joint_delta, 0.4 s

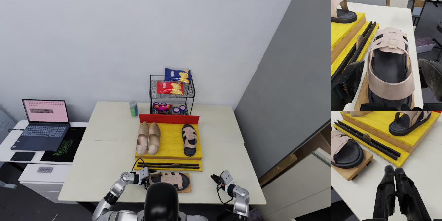R joints 11 -60 -35 -7 39 31 63, 258 -276 137, 66 59 -47, 66 -75 -2, 0. L joints -17 51 -10 -29 -38 34 -53, 235 45 116, 18 -92 -35, -97 -22 6, 83. Camera -109 3 1065, 67 1 -74, 5 -100 3

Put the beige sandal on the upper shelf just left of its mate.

L489479467516527482502501
